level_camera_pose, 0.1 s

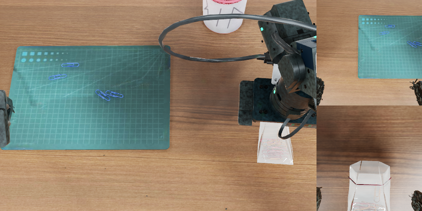R 169 669 361, 0 97 23, 100 2 -8, 92. L -262 522 304, 2 72 69, 100 0 -2, 92. Camera 715, -3 87 50, 100 3 0
R542667340500597523600502492092 L434630326502572569600500498092

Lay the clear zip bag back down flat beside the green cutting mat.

R544653338499591542600503496093 L434630326502572569600500498093
